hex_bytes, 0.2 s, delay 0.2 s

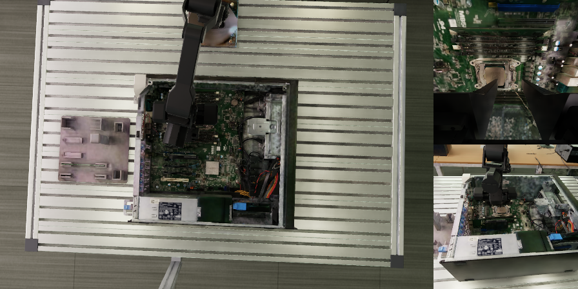R -90 1337 151, 1 100 0, -100 1 4, 42. Camera 1399, 0 100 5, 100 0 0

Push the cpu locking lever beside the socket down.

7D181477A80A7FB8074ED
